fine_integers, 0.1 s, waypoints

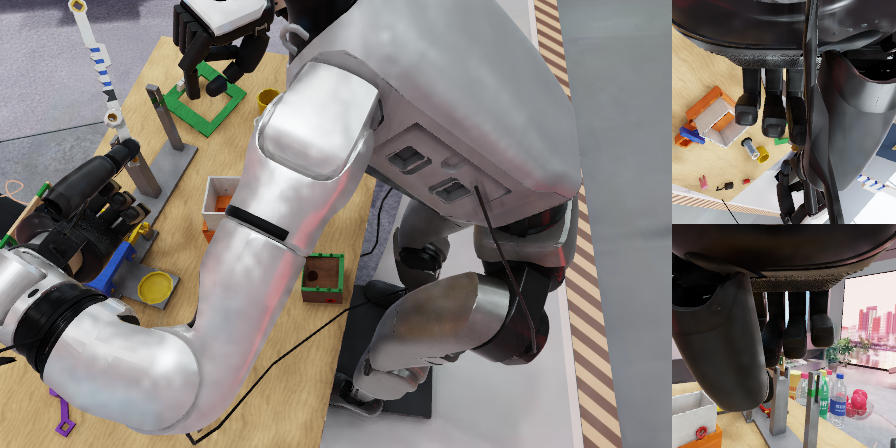R 229 -125 344, 27 48 -84, 46 70 55, 21, tips 6 99 210, -10 164 199, -14 79 131, -32 79 122, -51 87 115. L 245 46 419, -7 -93 35, -60 32 73, 6, tips -58 -109 196, -68 -153 184, -50 -79 119, -66 -78 108, -83 -83 96. Camera -54 359 879, 8 -48 -87, -99 -17 0
22857,-12532,34380,8060,27785,8426,2098,552,9913,21039,-966,16357,19910,-1431,7865,13098,-3170,7937,12175,-5145,8710,11521,24454,4556,41946,11416,-4488,5148,554,-5825,-10865,19639,-6849,-15298,18403,-4970,-7921,11910,-6556,-7846,10800,-8327,-8327,9577

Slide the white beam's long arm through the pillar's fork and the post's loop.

22615,-12618,34140,8017,27870,8321,2900,551,10003,21051,-965,16329,19908,-1430,7864,13095,-3169,7937,12173,-5145,8710,11519,27265,4671,42537,12283,-7382,5999,0,-5818,-10810,19637,-6850,-15306,18404,-4967,-7920,11903,-6555,-7846,10798,-8326,-8327,9576
